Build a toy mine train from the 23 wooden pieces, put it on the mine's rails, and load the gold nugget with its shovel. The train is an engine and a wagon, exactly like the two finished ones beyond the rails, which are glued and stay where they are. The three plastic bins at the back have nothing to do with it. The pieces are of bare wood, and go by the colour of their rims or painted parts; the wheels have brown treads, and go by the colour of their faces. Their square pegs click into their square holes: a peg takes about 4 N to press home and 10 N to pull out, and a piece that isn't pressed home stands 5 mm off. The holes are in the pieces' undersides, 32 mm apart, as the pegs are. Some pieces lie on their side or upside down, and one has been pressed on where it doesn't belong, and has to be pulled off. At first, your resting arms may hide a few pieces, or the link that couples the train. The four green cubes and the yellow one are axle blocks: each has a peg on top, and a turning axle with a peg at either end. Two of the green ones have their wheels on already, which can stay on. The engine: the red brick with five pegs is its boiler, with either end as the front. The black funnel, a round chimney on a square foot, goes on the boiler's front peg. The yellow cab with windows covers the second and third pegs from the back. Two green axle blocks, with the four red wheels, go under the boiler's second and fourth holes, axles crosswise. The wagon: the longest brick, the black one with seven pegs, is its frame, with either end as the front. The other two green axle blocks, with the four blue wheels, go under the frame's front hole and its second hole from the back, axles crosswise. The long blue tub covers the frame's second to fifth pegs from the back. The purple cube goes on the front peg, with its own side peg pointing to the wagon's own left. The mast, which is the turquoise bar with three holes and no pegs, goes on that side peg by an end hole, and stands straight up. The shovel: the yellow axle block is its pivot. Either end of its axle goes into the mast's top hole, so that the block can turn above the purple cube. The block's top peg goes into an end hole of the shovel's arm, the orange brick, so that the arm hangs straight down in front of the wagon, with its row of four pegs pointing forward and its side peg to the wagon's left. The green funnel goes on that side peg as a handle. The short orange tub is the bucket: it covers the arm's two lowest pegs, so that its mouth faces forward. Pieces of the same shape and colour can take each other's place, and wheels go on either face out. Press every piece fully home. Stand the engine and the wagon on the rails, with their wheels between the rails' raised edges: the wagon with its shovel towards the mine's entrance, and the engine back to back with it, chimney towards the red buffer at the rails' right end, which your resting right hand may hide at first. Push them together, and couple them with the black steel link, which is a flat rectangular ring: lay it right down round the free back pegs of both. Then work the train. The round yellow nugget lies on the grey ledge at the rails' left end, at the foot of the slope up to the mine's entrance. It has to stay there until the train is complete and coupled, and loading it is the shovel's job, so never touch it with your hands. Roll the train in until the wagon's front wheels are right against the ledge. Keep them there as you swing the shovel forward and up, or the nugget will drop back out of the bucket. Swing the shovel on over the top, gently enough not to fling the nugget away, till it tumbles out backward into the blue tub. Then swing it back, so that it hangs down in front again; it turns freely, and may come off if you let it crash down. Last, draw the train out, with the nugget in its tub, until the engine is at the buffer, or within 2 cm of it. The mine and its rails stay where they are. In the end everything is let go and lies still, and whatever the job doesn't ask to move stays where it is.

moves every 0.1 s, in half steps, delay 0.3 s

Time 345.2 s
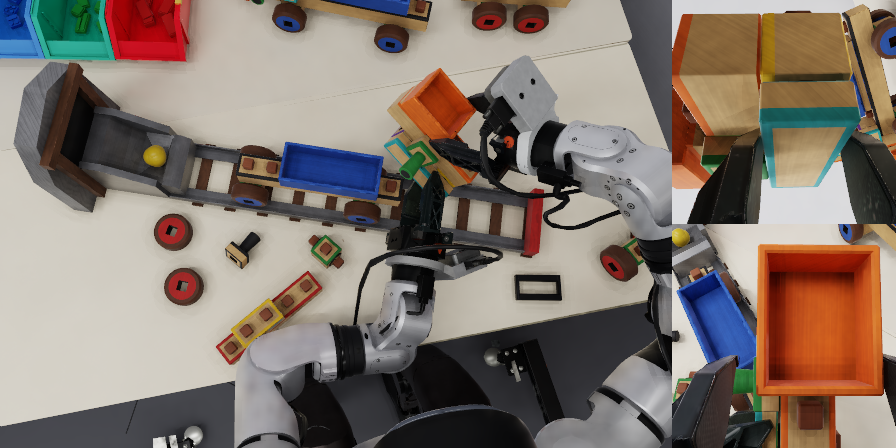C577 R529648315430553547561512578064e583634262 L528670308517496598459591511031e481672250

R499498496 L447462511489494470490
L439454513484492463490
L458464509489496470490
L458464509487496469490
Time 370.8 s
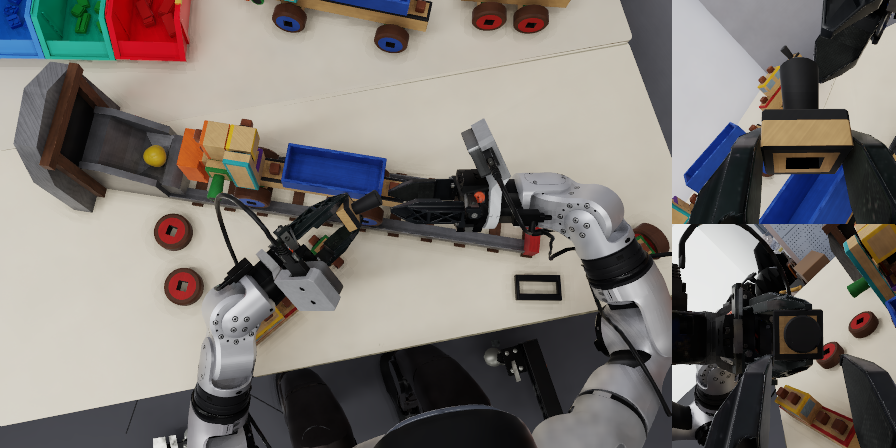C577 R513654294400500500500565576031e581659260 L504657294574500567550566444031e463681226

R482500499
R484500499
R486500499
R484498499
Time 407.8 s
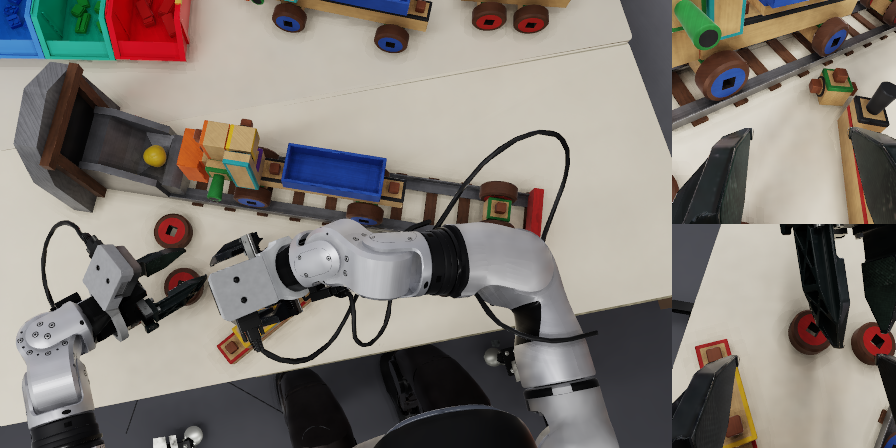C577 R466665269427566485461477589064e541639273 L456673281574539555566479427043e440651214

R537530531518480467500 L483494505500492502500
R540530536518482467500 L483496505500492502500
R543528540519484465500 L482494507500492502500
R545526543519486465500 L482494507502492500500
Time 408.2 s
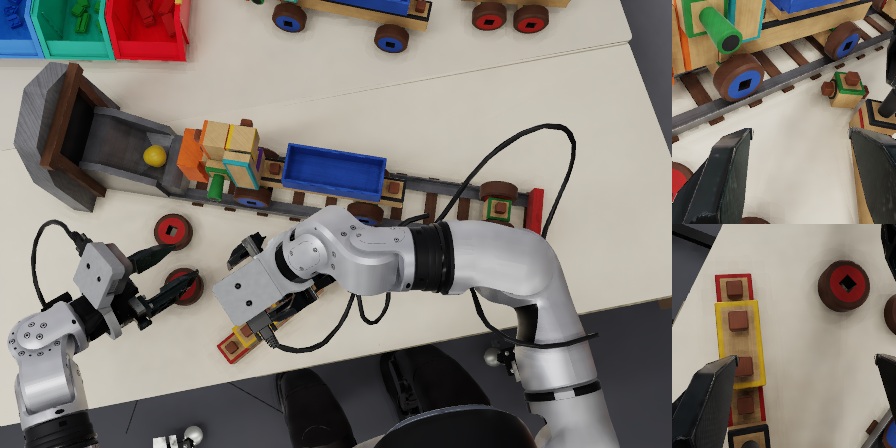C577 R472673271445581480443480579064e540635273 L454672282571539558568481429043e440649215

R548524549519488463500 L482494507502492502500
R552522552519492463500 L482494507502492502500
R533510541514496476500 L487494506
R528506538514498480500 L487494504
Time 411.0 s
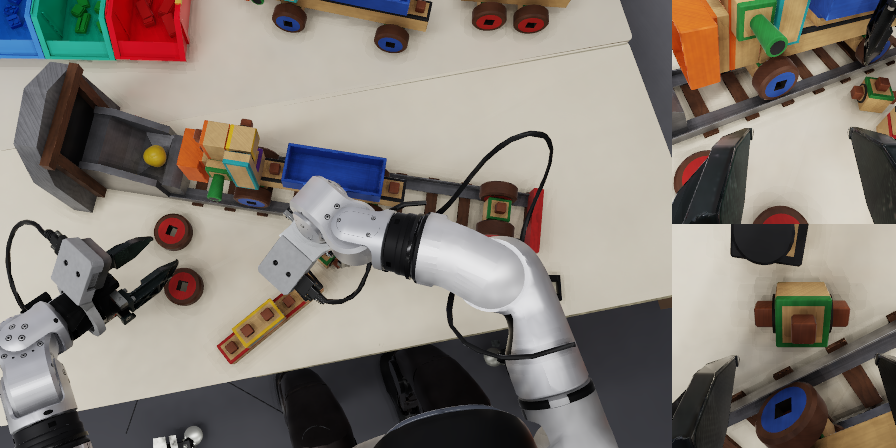C577 R495689288500600498424501566064e535634271 L448670285565541565575484436043e440648215

R500506500500500502510
R500512500500500502510
R500516500497500504506
R500520498
R502522498
R502520500500500502500
R502520498
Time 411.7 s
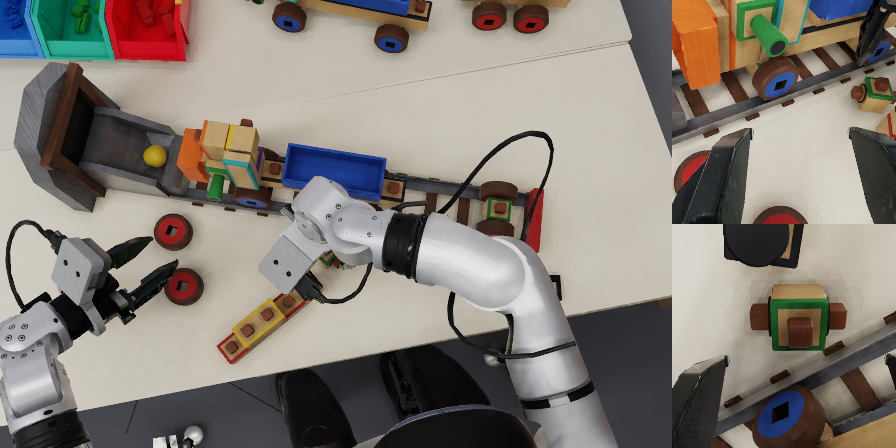C577 R495690289498600498425500566073e535635271 L448670285565541565575484436043e440648215

R502522498498500502500
R502522498
R502524498
R502522498
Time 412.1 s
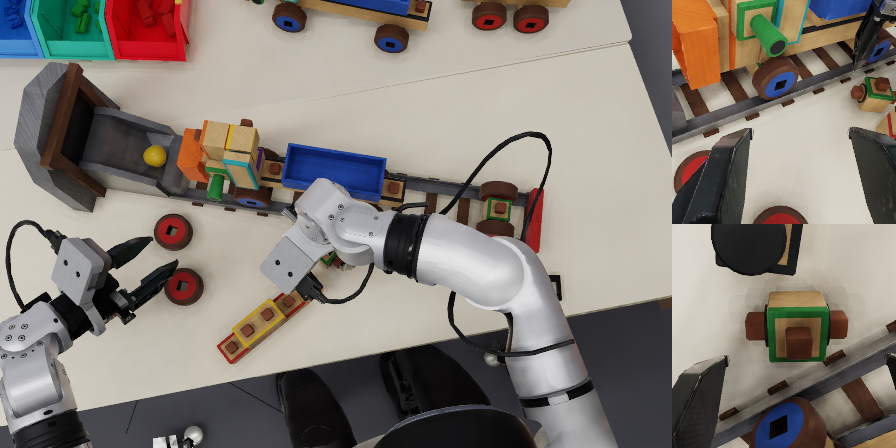C577 R495693289496600498425499566073e535636271 L448670285565541565575484436043e440648215

R504522499
R502522498
R502524498
R502524498
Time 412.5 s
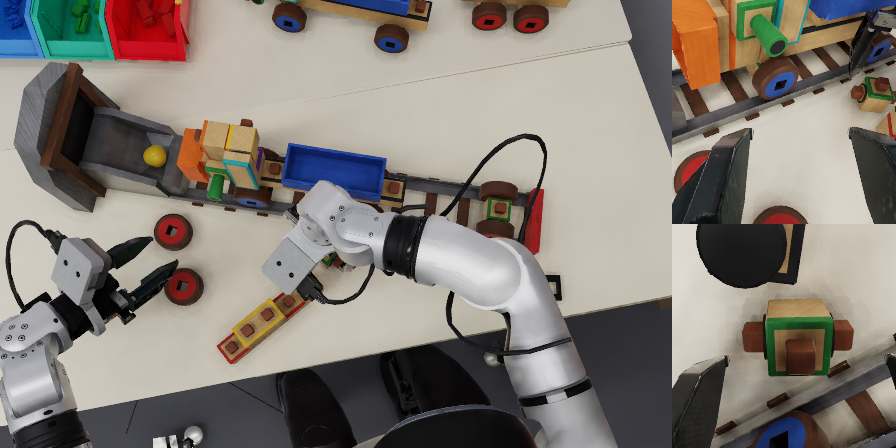C577 R494696289495600497425498566073e535638271 L448670285565541565575484436043e440648215

R504522499
R503522496
R503522496
R503516496
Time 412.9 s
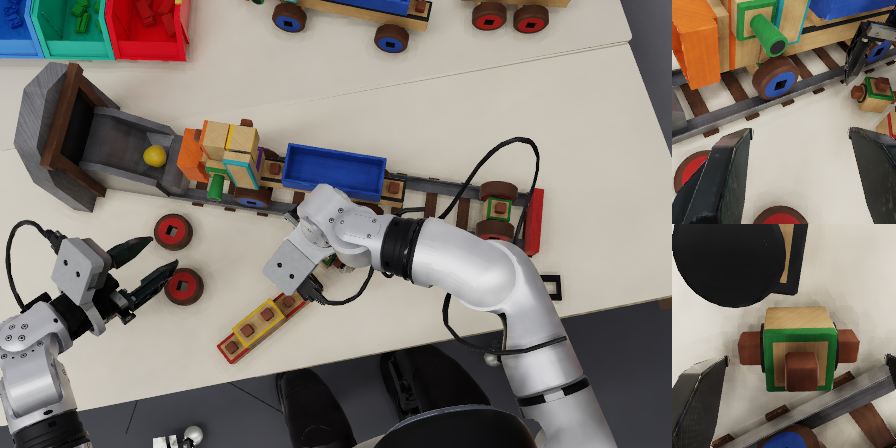C577 R494698289495600497425498566073e535640271 L448670285565541565575484436043e440648215

R504510499
R504508499
R504508499
R504508499
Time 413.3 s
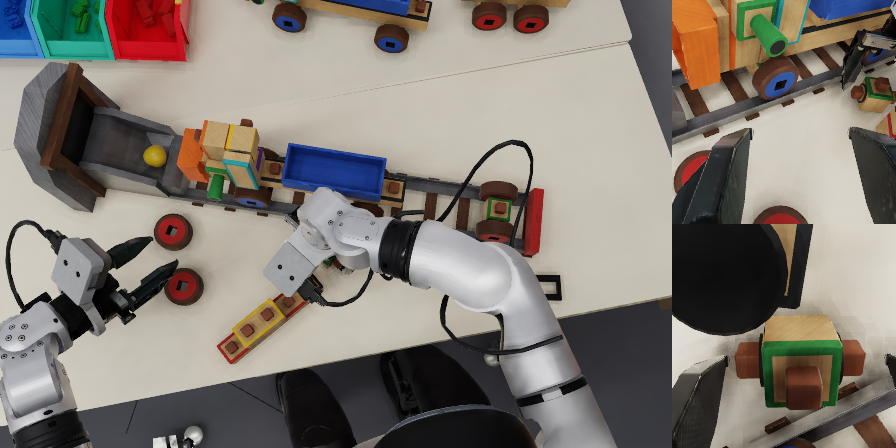C577 R494700289495600497425498566073e534641271 L448670285565541565575484436043e440648215

R503508496
R503506496
R502504498
hold
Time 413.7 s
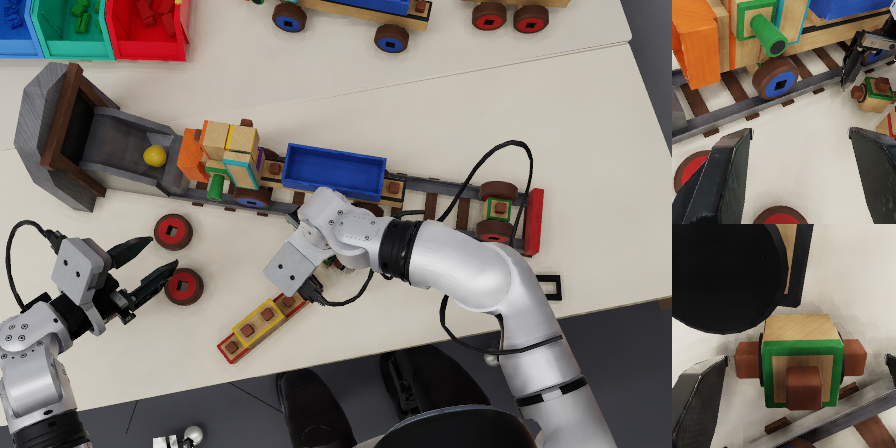C577 R494701289496600497425499566073e534642271 L448670285565541565575484436043e440648215

hold
hold
hold
R500500500500500502460
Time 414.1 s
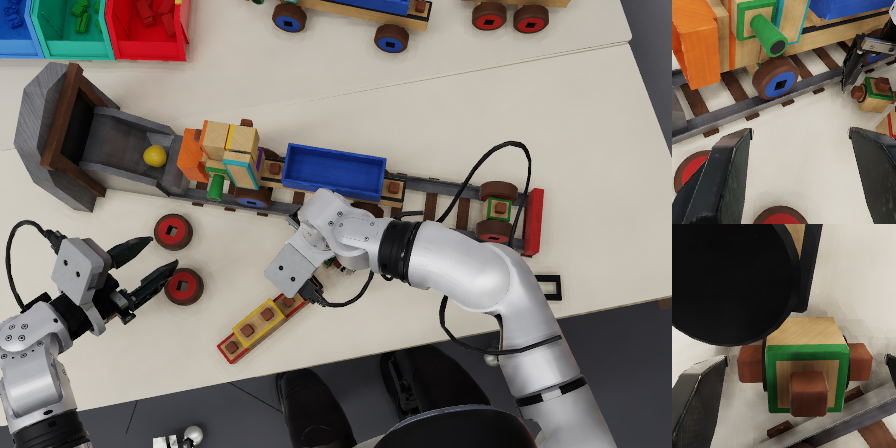C577 R495702288496600497425499566073e534642271 L448670285565541565575484436043e440648215

R500500500500500502460
R500500500500500500460
R498500498500500500460
R498500498500500500460
R498500498500500500460
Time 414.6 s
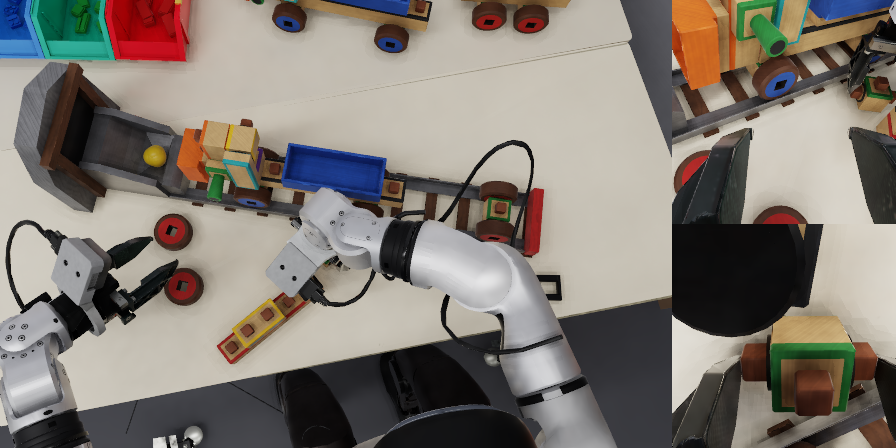C577 R495702289496600497425499566058e535642271 L448670285565541565575484436043e440648215

R498490498
R498482500
R498468500
R498458502
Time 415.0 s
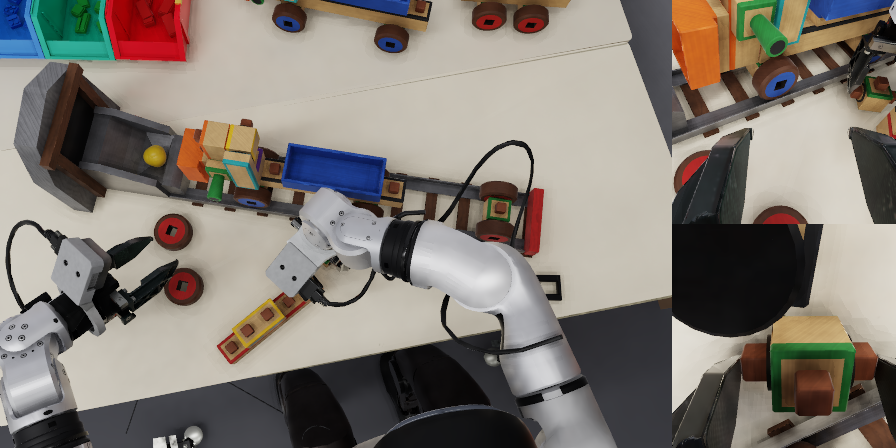C577 R495702289496600497425499566058e535641271 L448670285565541565575484436043e440648215

R506442491494508509490 L508496501508500503500
R512432480489514514490 L514492501517500507500
R517422473484520520490 L524484500526502511500
R511420463482518521490 L528476503532502514500
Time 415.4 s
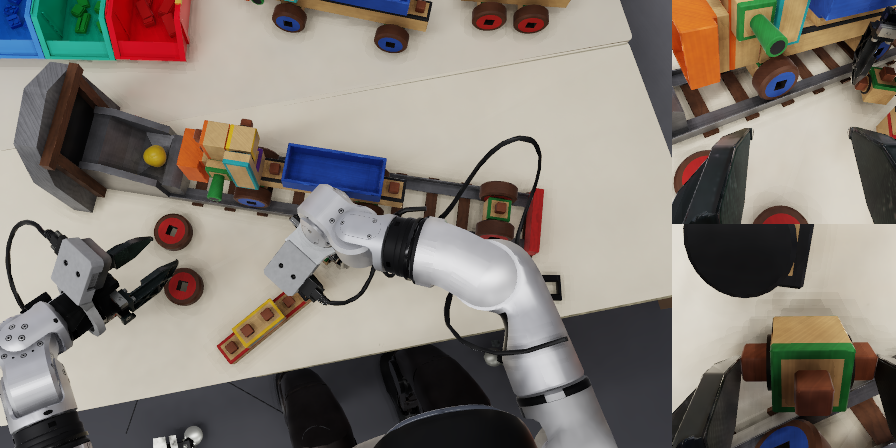C577 R495697289496600498425499566058e536638271 L448670285564541565575484436043e440648215

R508430467484516520490 L526474505530504512500
R506428469482518523490 L526472503534504512500
R507422471479522525490 L526472501538502515500
R504440478484516520490 L521482498526502513500
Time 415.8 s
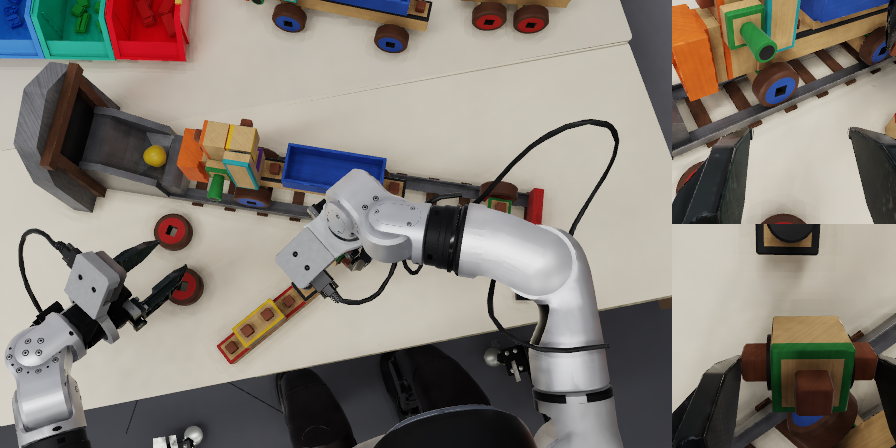C577 R499684286486599491434497575058e545631273 L451670284562537569575495434043e440648210

R498442479484516521490 L522476500530502514500
R497440481483520525490 L525478498534502514500
R498430487480526531490 L530480493540502517500
R494432487478526531490 L532478494541504520500
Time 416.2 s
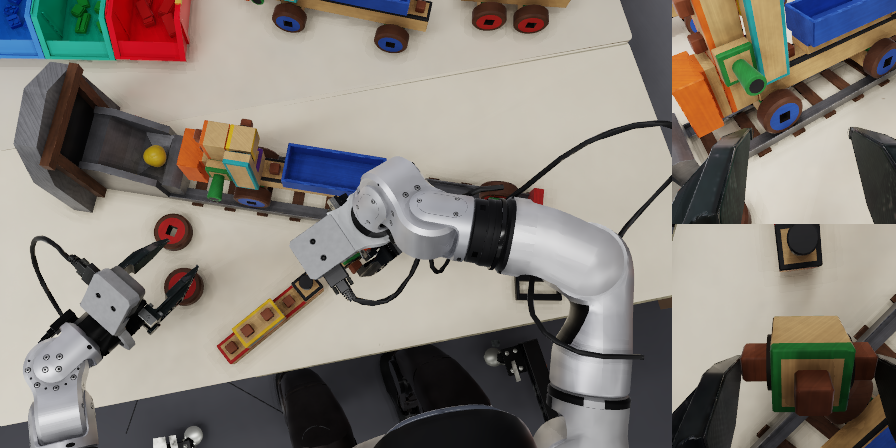C577 R501674282474595484444498583058e553627273 L454667283560530574574512434043e441650206

R489442494476526530490 L532478494539504519500
R486446498476528530490 L534478494539502519500
R481452505476528530490 L534480494539502519500
R480456511478528531490e511522504 L536480494539502519500
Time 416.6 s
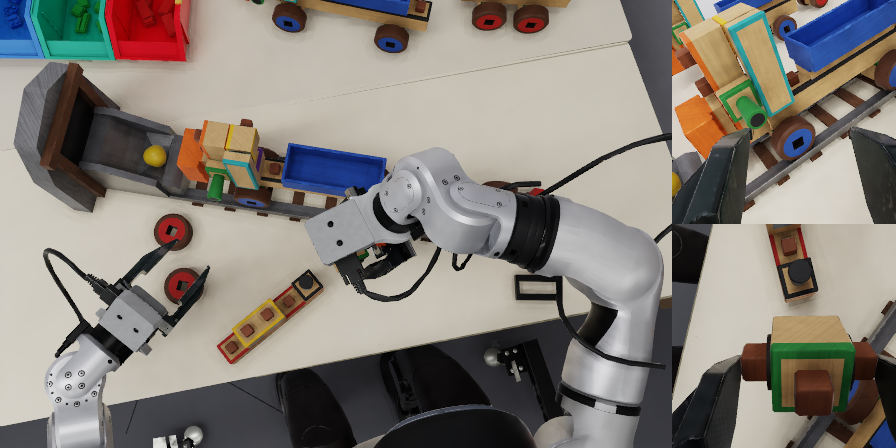C577 R501664281457588479457500590058e559625272 L458664282559519579572532439043e442653202

R474462518478528531490e505528507 L537482497539504519500
R471462523480530533490 L543482500539504519500
R464464528480530533490 L546484502537504519500
R462468532478528533490 L550486505535504519500
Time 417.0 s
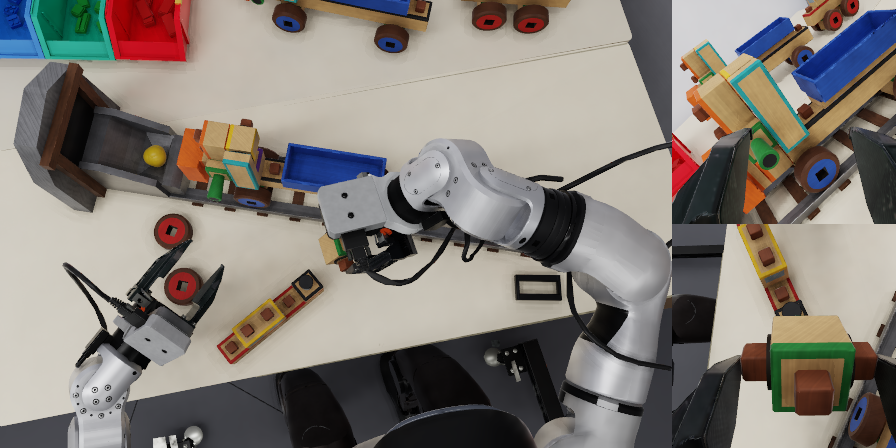C577 R499658282440577477472507596058e561628272 L463660282557507582567553448043e444658200

R462476532481524529490 L548488507532504516500
R468478531484520523490 L543490508526504513500
R473482526488516520490 L536494504521502510500
R478482520491514519490 L530496503515502507500
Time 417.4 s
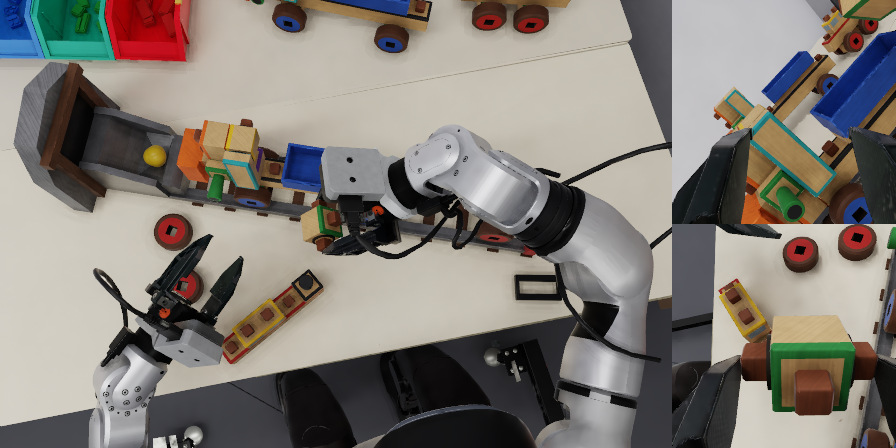C577 R493655287425563480488516598058e561633273 L470656283558495581559571462043e446663202

R483486517493510515490 L526498503511502504500
R483484513494506513490 L524498504509504504500
R484486511496506511490 L524498504509504504500
R484486511496506511490 L524498504508504503500
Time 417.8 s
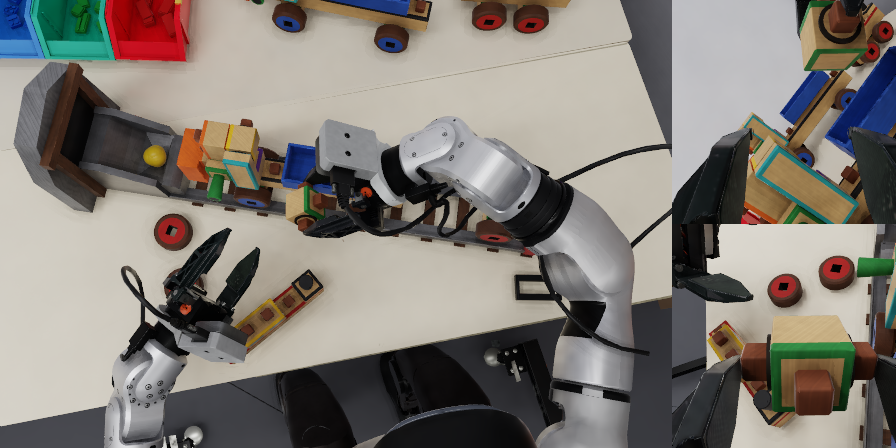C577 R489654292418555484497523597058e558635274 L474654284558489580554579471043e447666204

R484486509496506511490 L522500504508502501500
R489488506496504509490 L518502501
R494488501497502508490 L513502498
R496488499 L511502498
